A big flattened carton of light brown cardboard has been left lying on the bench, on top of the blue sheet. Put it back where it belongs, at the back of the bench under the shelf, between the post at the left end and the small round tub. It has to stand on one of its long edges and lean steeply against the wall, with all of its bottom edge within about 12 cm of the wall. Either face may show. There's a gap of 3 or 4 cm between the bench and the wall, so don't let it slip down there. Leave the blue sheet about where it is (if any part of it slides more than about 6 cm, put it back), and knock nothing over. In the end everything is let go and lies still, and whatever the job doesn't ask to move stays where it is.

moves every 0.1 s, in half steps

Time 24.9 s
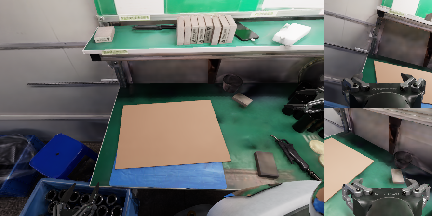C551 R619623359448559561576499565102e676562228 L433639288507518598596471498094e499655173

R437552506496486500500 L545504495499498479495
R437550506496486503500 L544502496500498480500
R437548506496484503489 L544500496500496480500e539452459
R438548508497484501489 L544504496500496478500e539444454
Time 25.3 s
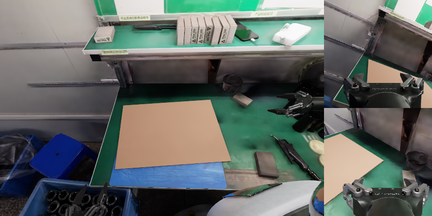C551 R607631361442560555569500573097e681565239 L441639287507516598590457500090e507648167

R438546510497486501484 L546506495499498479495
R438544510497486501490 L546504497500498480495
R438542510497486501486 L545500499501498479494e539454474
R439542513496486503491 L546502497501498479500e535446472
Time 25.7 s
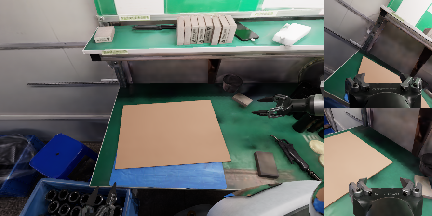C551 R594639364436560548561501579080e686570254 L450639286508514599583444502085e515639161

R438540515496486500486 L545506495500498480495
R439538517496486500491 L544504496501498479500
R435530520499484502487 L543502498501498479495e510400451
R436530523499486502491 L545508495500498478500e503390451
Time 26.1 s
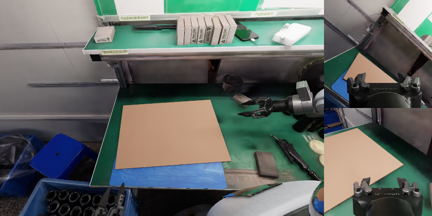C551 R582647366431561540553503585066e689579270 L458639285507511599573432502080e520625155

R436528523499486502486 L548510496500498478495
R436526523500486500490 L546508497500498478500
R437526525500486500486 L544506496501498479500e498416477
R434524526499486502491 L544508496500498480500e492416479
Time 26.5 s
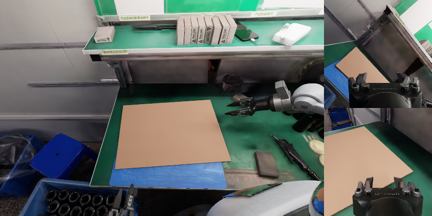C551 R569653371428561532544504590051e687590286 L466641284507510599562422503076e521608150

R435522529499486502487 L546512495500498478495
R435522529499486502491 L544508496500498478495
R434518531499486502486 L542508496501496479494e493442492
R434518531499488502490 L542508496501496479500e485440490
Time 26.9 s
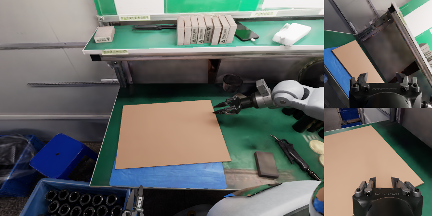C551 R556659375425561524534505594036e682601301 L475643283506508600550413504070e521597148

R435516534499488502486 L544514496500498476495
R435518534499486502491 L541514497501498479500
R437520534499486502487 L539514496501498479495e474464494
R438524533497486501491 L538518494501496479500e459458489
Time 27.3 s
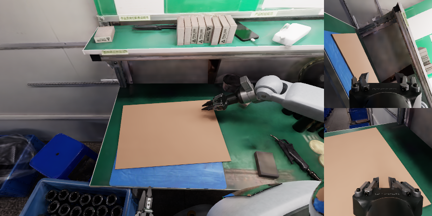C551 R544662381422560516525506597021e672610314 L482645283505506600536407504065e519590148

R439524535497488501487 L539524492500498478500
R440522538497488501491 L537524493500498476500
R440522538498486499490e436506565 L533524496502498477495e460492492
R439522540498486499494e433498566 L531528495501496479495e444494491
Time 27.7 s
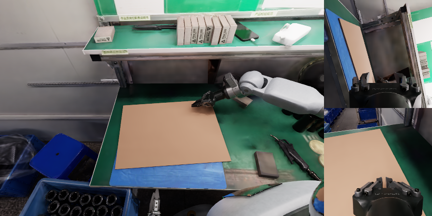C551 R531665388420560507515507599007e660614327 L489649282504504600521402503062e513587146

R443522541498488499491 L534534494500498478494
R445522542498488499495 L529536494500498478500
R445522545498486499500 L522536495501496479495e450524494
R444520549498486499500 L520538496501496479500e433526492
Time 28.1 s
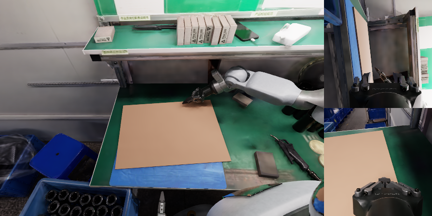C551 R519669396419559498504509600000e645615338 L494656281502503600506400503056e506590145

R448522553498488499500 L521542497501500483500
R450522554498488499500 L515542496501500489500
R455522558498490499500 L511542496501500494495e460536501
R460520556498492499500 L508538497501500498495e448532502
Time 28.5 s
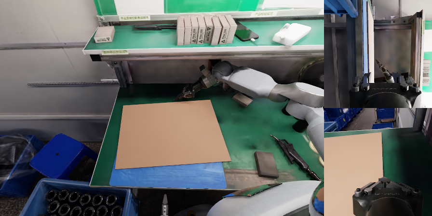C551 R509671405419558490494510599000e626615346 L496664280501502600499400502052e499597145

R478516541 L507526499
R486516538 L503522499
R488514534 L502520501
R485512533 L503520499e470518503
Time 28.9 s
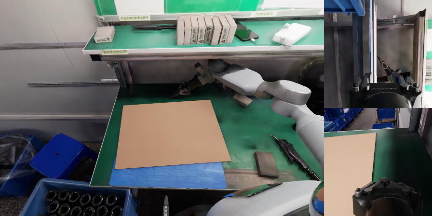C551 R505673412420558489494510599000e613615349 L497669280501503600499400503050e495601146

R489512528 L503516499e465514503
R493510519 L503512499
R498514508 L502512501501500498495
R503514504 L502514501501500498495
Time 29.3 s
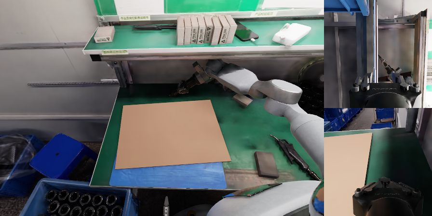C551 R503675416420558490494510599000e607615350 L497672280501502600499400502048e491603146

R503516499 L500514500
R502518496 L500510500e483508503
R502518496 L500510500e481508502
R502516496 L502510501
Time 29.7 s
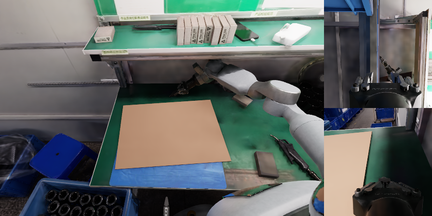C551 R504676416420558490494510599000e606616349 L497674280501502600499400502046e489605147

R502516496 L502510501
R501514498 L500506500
R501512498
R502512496
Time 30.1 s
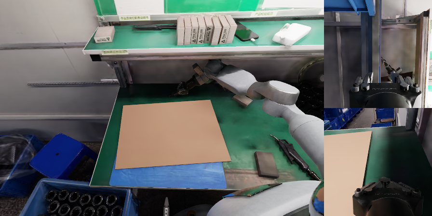C551 R503677416419558490494510599000e607616349 L497675280502503600499400503046e489606147

R504512497
R504512497
R502510496
R502510496
R504510497
R504510497
R504510497
R502510496
R502510496
R504510497
R504510497
R502504468
R501498438
R501494432
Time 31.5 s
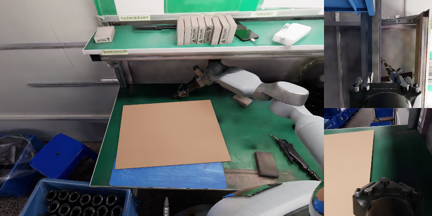C551 R504677410420559491495510599000e614616348 L497675280502502600499400502046e489606147

R497496445
R496496463
R498496457
R498496448
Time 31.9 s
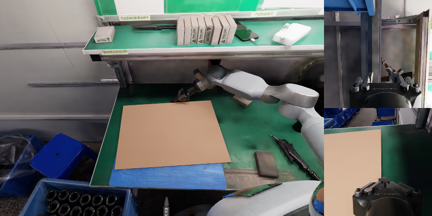C551 R504677402420560491495509599000e622618347 L497675280502502600499400502046e489606147

R498496457
R495496460
R496496463
R496496458
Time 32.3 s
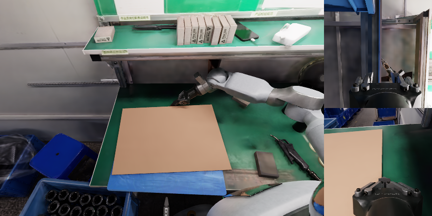C551 R503677396420560490495509599000e628619345 L497675280502502600499400502046e489606147

R497496470
R498496477
R500496478
R498496477
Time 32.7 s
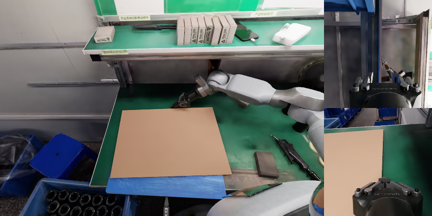C551 R503677392420560490495509599000e630619344 L497675280502502600499400502046e489606147

R497496479
R498496481
R498496481
R497496483
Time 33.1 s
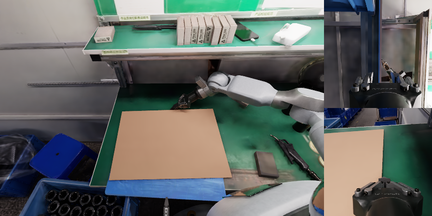C551 R503677390420560490495509599000e632619343 L497675280502502600499400502046e489606147

R497496483
R498496486
R498496490
R498496495
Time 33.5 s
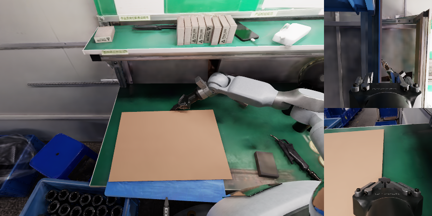C551 R503677388420559490495509599000e632620343 L497675280502502600499400502046e489606147

R498496495
R498496495
R498496495
R499496497
R498496499
R500496500
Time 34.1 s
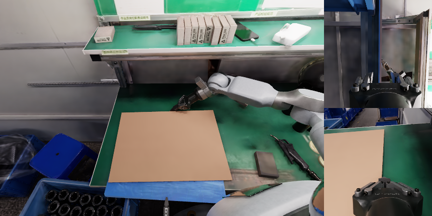C551 R503677387420559489494510599000e632620343 L497675280502502600499400502046e489606147

R499496502
R499496502
R499496502
R499496502
R499496502
R499496502
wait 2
L501494485
L500488467
L499484473
R501498503 L499480488
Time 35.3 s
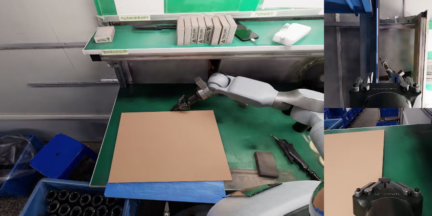C551 R503677387420559489494510599000e633620343 L497673276502502600498400502046e489602146

R501496503 L498482508
R501496503 L500492520
R500498491 L499498530
R500500482 L500498533
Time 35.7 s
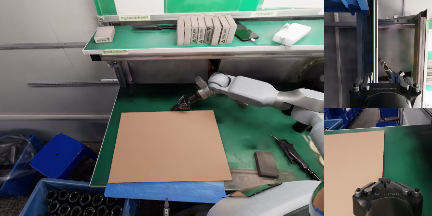C551 R503676387420559490494510599000e633620342 L497671280502503600499400503046e489602146

R500502480 L500496529
R500504478 L500496522
R499504479 L502496519
R498504481 L501498516
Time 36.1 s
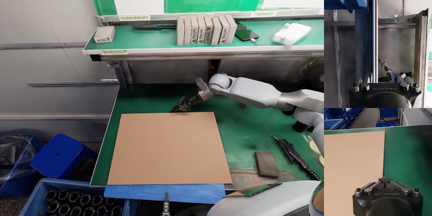C551 R503675384420559490495510599000e635620342 L497671284502502600499400502046e489606147

R499504484e504492502 L500498513
R498506486e504490502 L501498512
R502512487 L501496512
R503512488 L500498513
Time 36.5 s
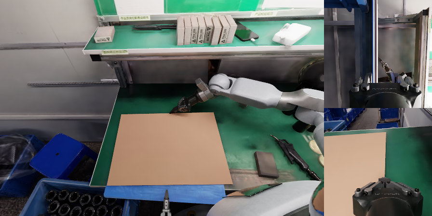C551 R502674382419558490494510599000e636619342 L497671286502502600499400502046e489607147

R504512491 L501498512
R503512493 L501498507
R504514495 Le493498501
R504514495 Le491498500
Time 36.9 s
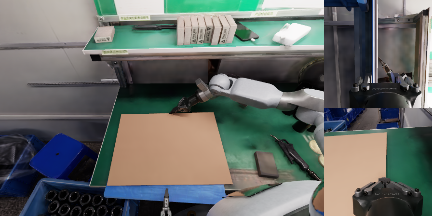C551 R502674382419558490494510599000e636618341 L498671287501502600499400502046e488608147

R504514495
R504514495
R502510496
R502508496
R502508496
R502506496
R502506496
R502506496
R502506496
R501504498
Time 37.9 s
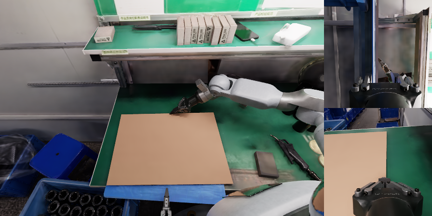C551 R503675381420559490494510599000e636618342 L498671287502502600499400502046e488608147

R501504498
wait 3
R497498507 L499506475499500515500
R495494515 L498510453500500529500
R491496529 L498518439500500533500
R486498544 L496518438500500533500
